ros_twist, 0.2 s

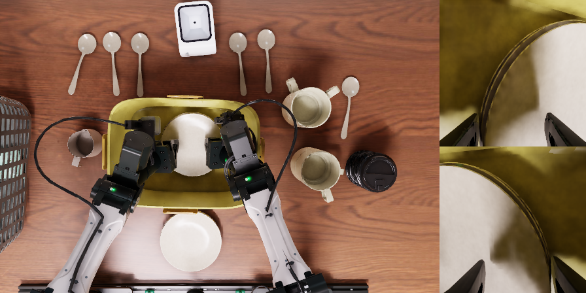R 400 -54 37, 25 40 -88, 4 -92 -40, 47. L 395 63 42, 33 -37 -87, 4 -91 40, 46. Camera 458 -52 1018, -7 -1 -100, 1 -100 1

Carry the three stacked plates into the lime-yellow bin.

right_twist: {linear: {x: 0.000, y: 0.000, z: 0.000}, angular: {x: 0.00, y: 0.00, z: 0.00}}
right_gripper: {position: 0.046}
left_twist: {linear: {x: 0.003, y: -0.001, z: 0.000}, angular: {x: 0.00, y: 0.00, z: 0.00}}
left_gripper: {position: 0.046}
